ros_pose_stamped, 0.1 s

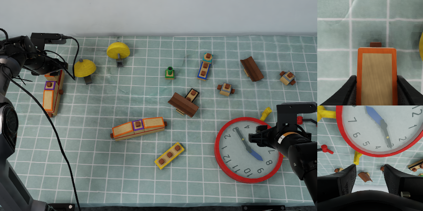R 234 -297 138, 52 -2 -85, -2 100 -4, 47. L 458 350 67, 28 -1 -96, -4 -100 -1, 31. Camera -7 -3 852, 40 0 -92, 1 -100 0
right_pose: {position: {x: 0.2337, y: -0.2971, z: 0.1382}, orientation: {x: -0.015, y: 0.962, z: -0.016, w: 0.271}}
right_gripper: {position: 0.0470}
left_pose: {position: {x: 0.4580, y: 0.3497, z: 0.0666}, orientation: {x: 0.990, y: -0.019, z: 0.142, w: 0.000}}
left_gripper: {position: 0.0311}

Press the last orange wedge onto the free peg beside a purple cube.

right_pose: {position: {x: 0.2364, y: -0.2983, z: 0.1459}, orientation: {x: -0.016, y: 0.959, z: -0.020, w: 0.283}}
right_gripper: {position: 0.0478}
left_pose: {position: {x: 0.4552, y: 0.3482, z: 0.0608}, orientation: {x: 0.991, y: -0.019, z: 0.133, w: 0.004}}
left_gripper: {position: 0.0000}
